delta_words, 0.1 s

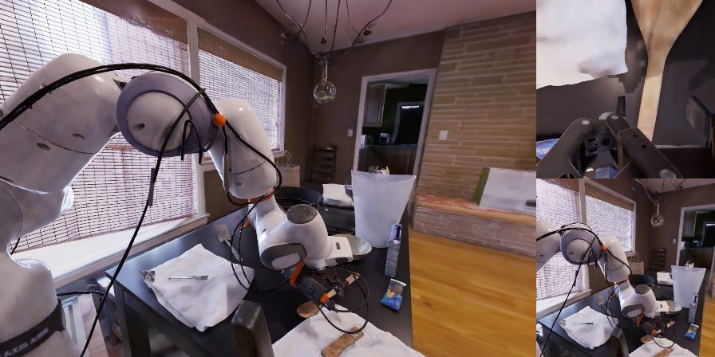R 208 483 585, 38 87 33, -61 -4 79, 59. Camera 510, 0 22 98, 100 -1 0

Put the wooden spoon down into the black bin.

R right 8 down 8 away 1 tipnear 2 ccw 1 tipright 1 open 1
